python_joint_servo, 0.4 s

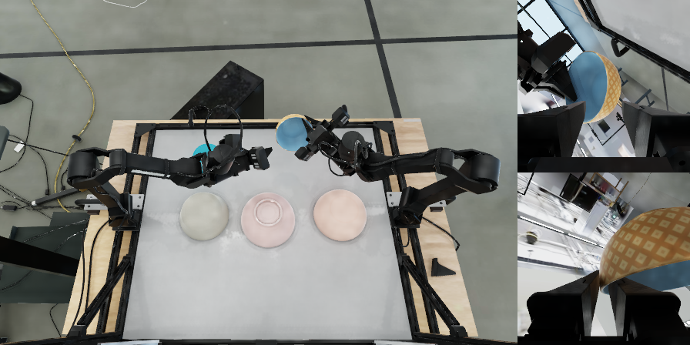R joints -23 78 32 44 31 -32, 239 -128 240, 81 58 -4, -50 67 -55, 8. L joints 11 96 54 22 -24 -59, 155 -3 203, 55 -78 -30, 38 56 -74, 37. Camera -297 5 1016, 42 1 -91, -1 -100 -2
right.servo_j([-0.394, 1.359, 0.567, 0.765, 0.548, -0.555])
right.gripper.move(0.008)
left.servo_j([0.197, 1.681, 0.942, 0.387, -0.416, -1.023])
left.gripper.move(0.037)

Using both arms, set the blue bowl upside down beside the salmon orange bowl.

right.servo_j([-0.386, 1.383, 0.567, 0.851, 0.538, -0.659])
right.gripper.move(0.000)
left.servo_j([0.204, 1.723, 0.989, 0.362, -0.405, -1.169])
left.gripper.move(0.038)
